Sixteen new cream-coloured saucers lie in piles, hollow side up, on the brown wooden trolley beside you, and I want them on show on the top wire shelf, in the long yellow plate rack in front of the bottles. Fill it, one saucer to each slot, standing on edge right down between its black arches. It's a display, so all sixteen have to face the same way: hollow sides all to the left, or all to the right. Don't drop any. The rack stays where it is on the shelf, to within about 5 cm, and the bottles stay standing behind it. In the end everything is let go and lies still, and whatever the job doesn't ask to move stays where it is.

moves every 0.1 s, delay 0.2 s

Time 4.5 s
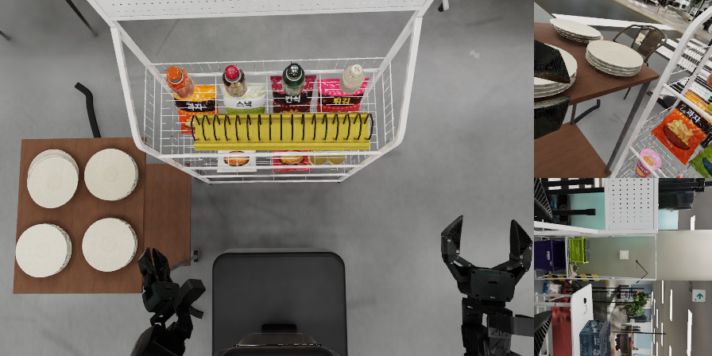C584 R601685250509500600600500491095e592665103 L409762221457552574558579479016e403685113

L482489477495501512500
L485491478496501510500
L492494487498500505500
Re507494502 L493494490498500505500
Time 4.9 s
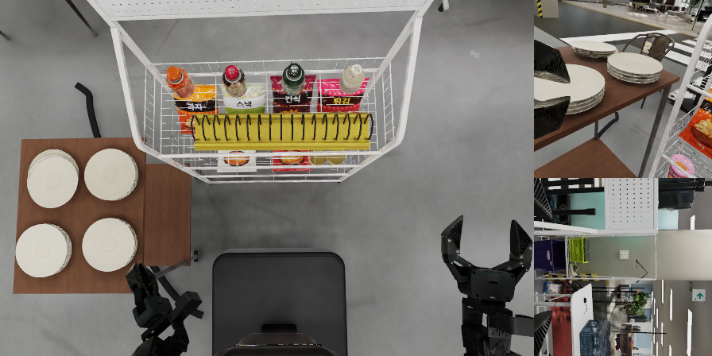C584 R601685250509500600600500491095e592665103 L402758211449549570544585473016e401679111

Re507494502 L492491491498501506500
L493493490498501505500
L494494492498500504500e502493495
L494495494499500504500e504495495
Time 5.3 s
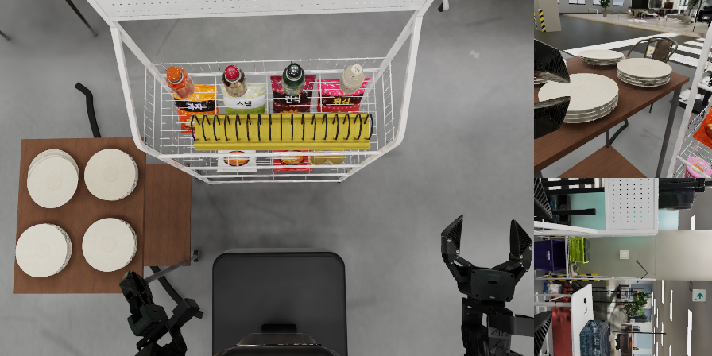C584 R601685250509501600600500491095e594663104 L398755206445547569537588470016e400676110

L496496494499500503500
L496497494499500503500
L496496494499500503500
Re506495502 L497496494499501503500
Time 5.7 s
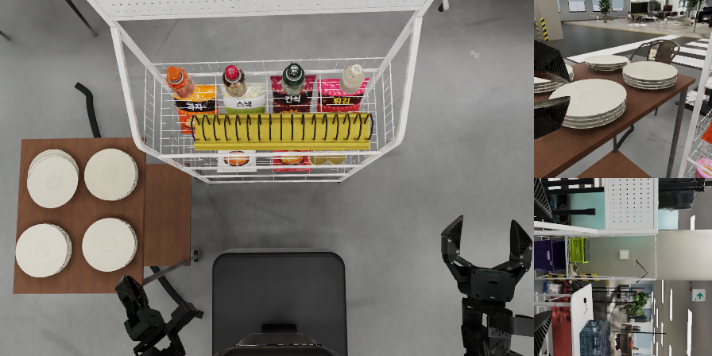C584 R601685250509500600600500491095e594663104 L396753204443545569533589468016e400674109

Re506495502 L498497496
L499499498
hold
hold
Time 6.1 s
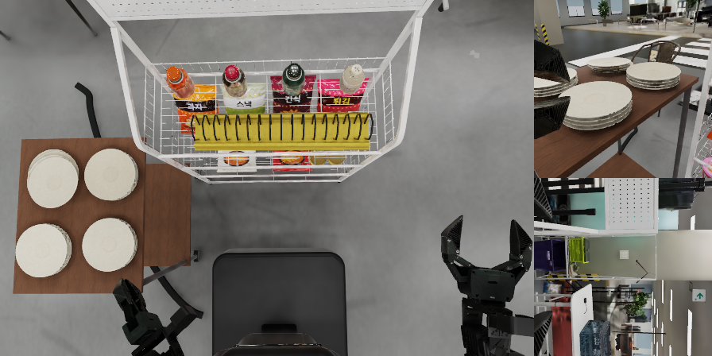C584 R601685250509501600600500491095e595662104 L395752202442545568530590467016e400673109

hold
L500508505499498499500
L501517509497495498500
L501524512496493496500
L501526514497493496500
L497525516497494496500
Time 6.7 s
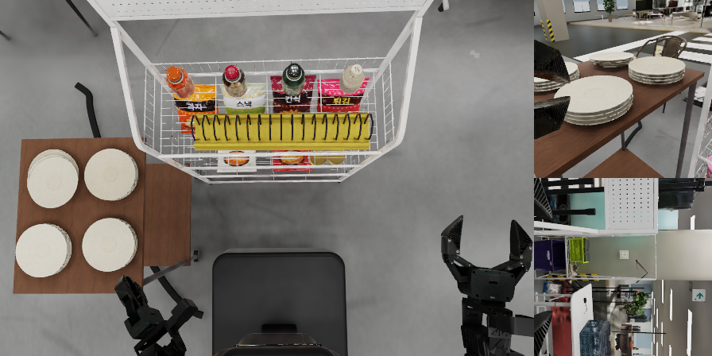C584 R601685250509500600600500491095e595662104 L395757204440548564533588466016e401679111

L494525516496494496500
L490516515498496498500e509521510
L489510514e507512505
L489506510
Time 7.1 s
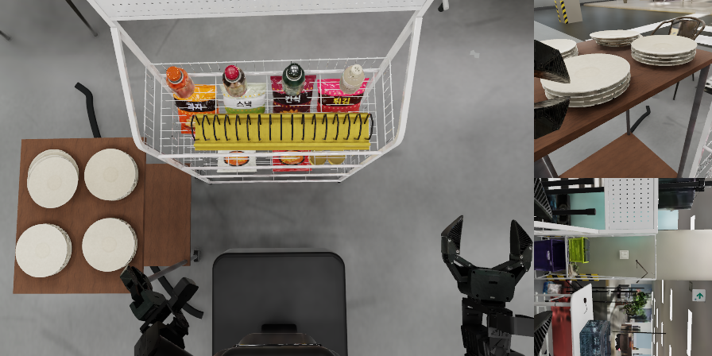C584 R601685250509500600600500491095e595662104 L393767210438554557541584464016e404691117

L488502511
L491500508
L494500505
L497500503500500501484
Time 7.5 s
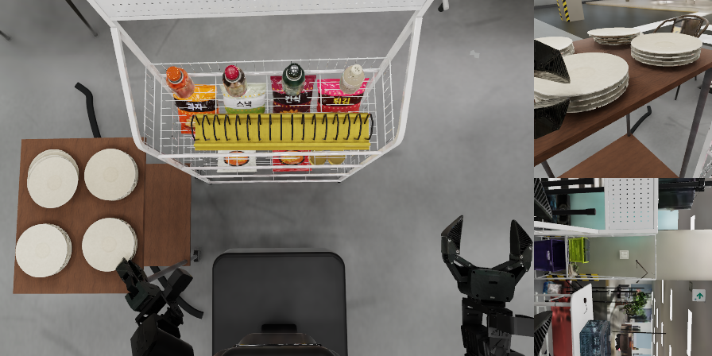C584 R601685250509500600600500491095e595662104 L389769214438555556542584465016e405694118

L499500502500500501485
L500500501500500500490
hold
hold
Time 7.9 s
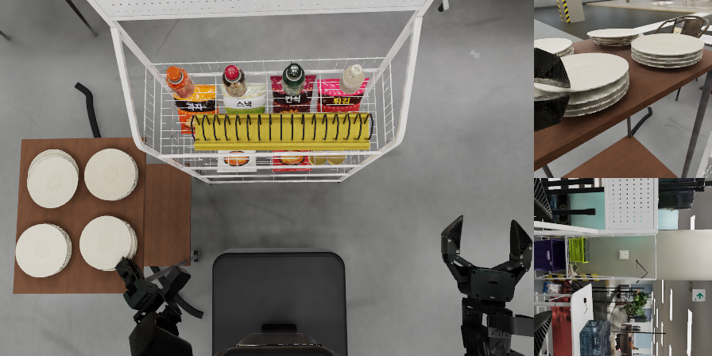C584 R601685250509500600600500491095e595662104 L388769215437554556541584465004e404694119

hold
L500492501
L500484501
L500472501e497493496
L500466500e495491496
L502479499
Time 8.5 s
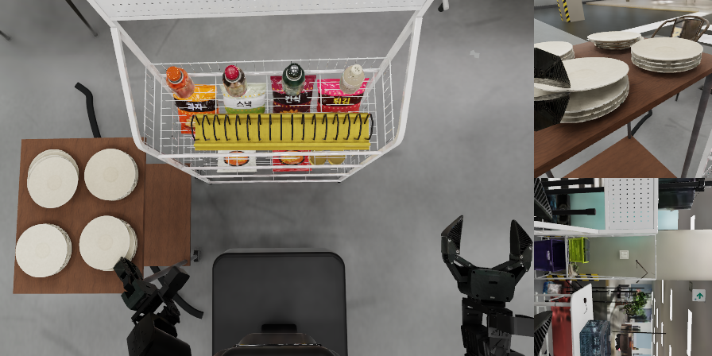C584 R601685250509500600600500491095e595662104 L388765215437555556541584464004e403693119

L501493500
hold
hold
hold
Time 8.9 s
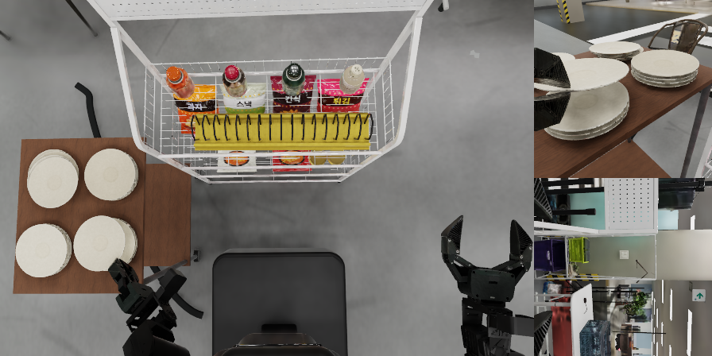C584 R601685250509500600600500491095e595662104 L388758215438555556542584464004e402691119

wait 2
L502498505502500500497e501503502
L508496519506501500497e502510507
L516493537511503500497e504519515
L524489553516505499497e505526523
L530482565520506499497e505530531
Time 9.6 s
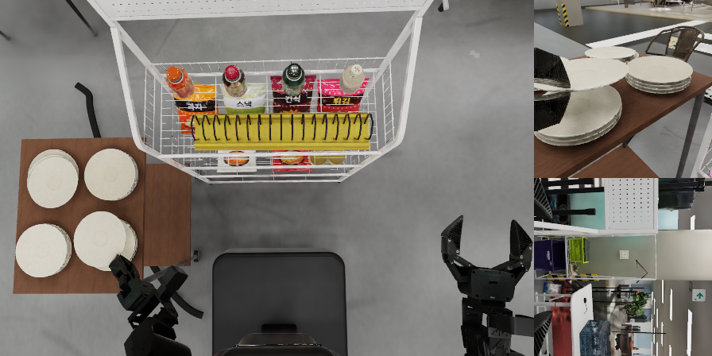C584 R601685250509500600600500491095e595662104 L390756220438551560541586469004e402694121

L535472574523506499497e506534540
L538462578526506499497e507534547
L540453577528505499497e508531551
L539445571528505498497e508526555
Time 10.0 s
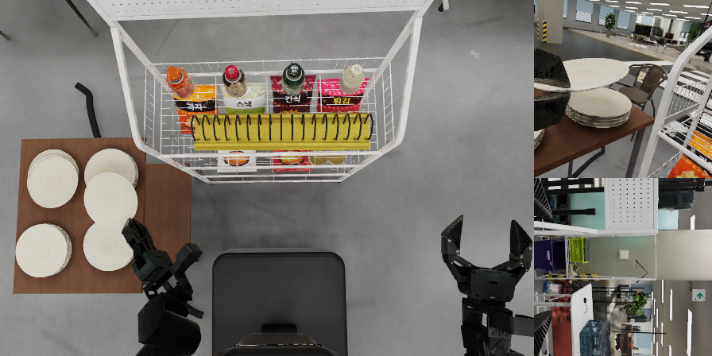C584 R601685250509500600600500491095e595662104 L402747247444531577540592492004e404705134

L538440564527505498497e507520555
L534439554526503499497e507515554
L530443544523502498497e507510550
L524451534519502498497e505505542
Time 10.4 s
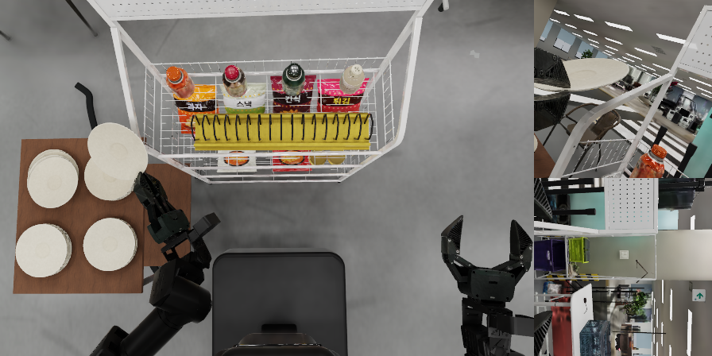C584 R601685250509500600600500491095e595662104 L416725274449499586541587526004e406715154

L518461524515502499497e503502531
L511477514508501500497e502500519
L505492505e501500508
L502499501
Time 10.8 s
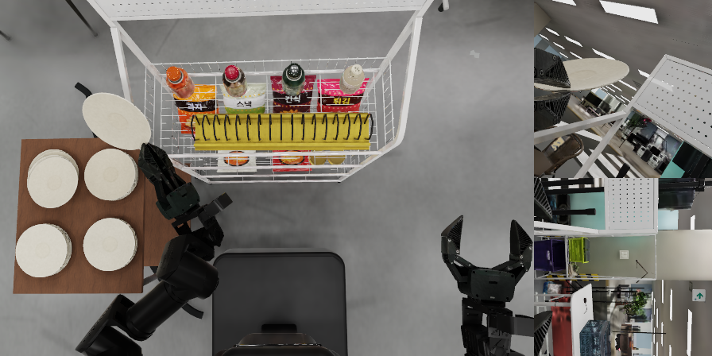C584 R601685250509500600600500491095e595662104 L424707287451478584543578545004e407717169

hold
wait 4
L502500502500501499497e501500501
L508503504500502497497e502501503
L517506508500504494497e504502507
